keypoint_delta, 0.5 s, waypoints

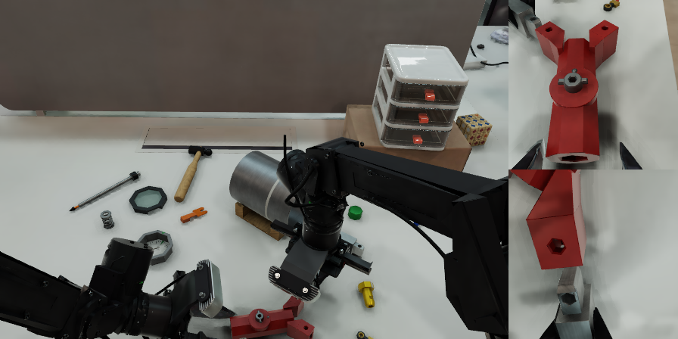R 103 582 427, 0 100 0, -82 0 57, 18. L -40 583 330, 86 50 13, 15 -1 -99, 49. Camera 606, 0 63 77, 100 0 0

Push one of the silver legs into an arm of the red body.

R500500500485500510515500490 L506504505499502507499501498
